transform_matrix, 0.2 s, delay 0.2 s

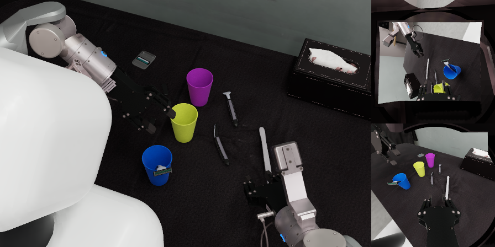R 384 -172 112, 68 55 -50, 61 -79 -4, 33. L 405 50 166, 1 -76 -65, -38 60 -71, 52. Camera -115 -229 938, 55 24 -80, 39 -92 0
right matrix: 0.415 0.609 0.676 0.384 0.273 -0.792 0.545 -0.172 0.868 -0.042 -0.496 0.112; gripper: 0.033
left matrix: -0.924 -0.383 0.014 0.405 -0.259 0.596 -0.760 0.050 0.283 -0.706 -0.649 0.166; gripper: 0.052

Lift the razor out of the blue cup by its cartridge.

right matrix: 0.333 0.651 0.682 0.356 0.232 -0.757 0.610 -0.173 0.914 -0.045 -0.403 0.123; gripper: 0.034
left matrix: -0.890 0.456 0.008 0.405 0.289 0.576 -0.765 0.050 -0.353 -0.678 -0.644 0.166; gripper: 0.053
